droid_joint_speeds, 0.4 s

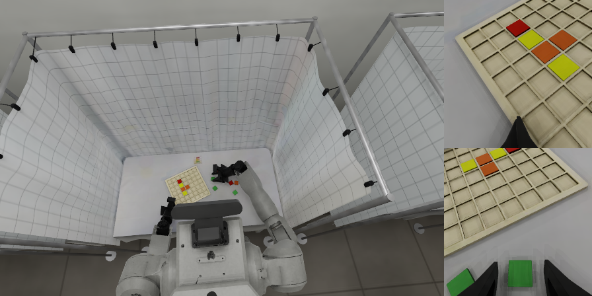R joints -8 -19 25 86 13 -16 70, 495 -8 29, -2 79 -61, 99 -6 -10, 42. L joints -39 14 -1 -118 -1 26 7, 358 239 19, 78 -13 -62, -24 -96 -11, 0. Camera 37 -30 1355, 44 -3 -90, -7 -100 0

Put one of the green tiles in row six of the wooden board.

[0.00, 0.00, 0.01, -0.05, 0.00, 0.04, -0.02, 0.58, 0.00, 0.00, 0.00, 0.00, 0.00, 0.00, 0.00, 1.00]
